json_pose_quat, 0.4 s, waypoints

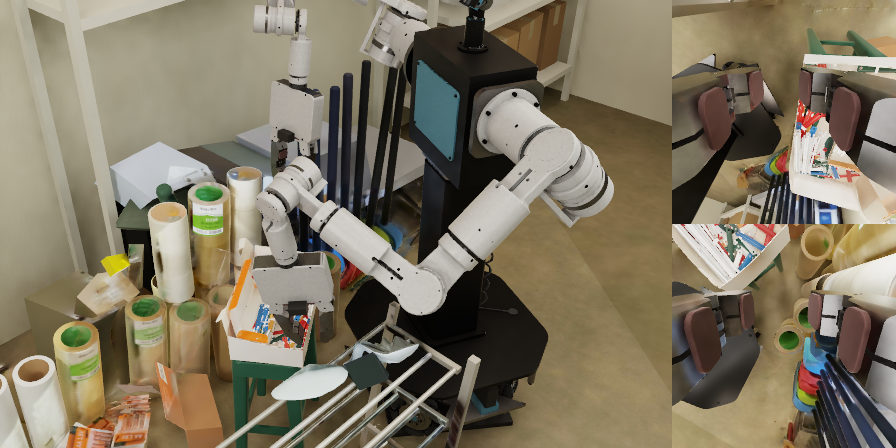R 373 -249 655, 12 7 -99, 43 -90 -1, 68. L 464 199 525, -23 -17 -96, 89 -44 -13, 52. Camera 862 1478 1755, -28 -78 -56, -94 34 0
{"right": {"position": [0.373, -0.249, 0.655], "rotation": [0.018, -0.973, -0.220, -0.068], "gripper": 0.068}, "left": {"position": [0.464, 0.199, 0.525], "rotation": [0.010, 0.836, 0.529, -0.143], "gripper": 0.052}}

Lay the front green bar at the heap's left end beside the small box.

{"right": {"position": [0.374, -0.245, 0.655], "rotation": [0.020, -0.972, -0.225, -0.070], "gripper": 0.070}, "left": {"position": [0.481, 0.197, 0.527], "rotation": [0.062, 0.837, 0.535, -0.094]}}
